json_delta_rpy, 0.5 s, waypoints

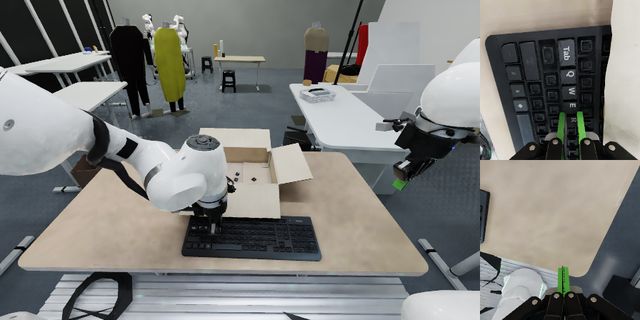R 314 -474 214, 0 0 -100, 34 -94 0, 0. L 292 44 28, 6 0 -100, 100 -3 6, 14. Camera -53 -23 574, 79 -1 -61, 0 -100 2

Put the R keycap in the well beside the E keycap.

{"right": {"position": {"x": 0.0, "y": 0.2, "z": -0.1}, "rotation": {"roll": 0.1, "pitch": 0.0, "yaw": 0.0}}, "left": {"position": {"x": -0.1, "y": 0.0, "z": 7.7}, "grip": 0.33}}
